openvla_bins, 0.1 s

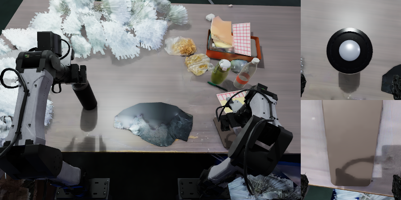R 371 123 834, -3 53 84, 98 -13 12, 94. L -304 -85 717, -7 5 100, 99 -7 7, 94. Camera 840, 3 -53 -85

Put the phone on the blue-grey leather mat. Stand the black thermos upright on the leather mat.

128 134 136 128 128 128 255 127 129 141 129 128 128 255
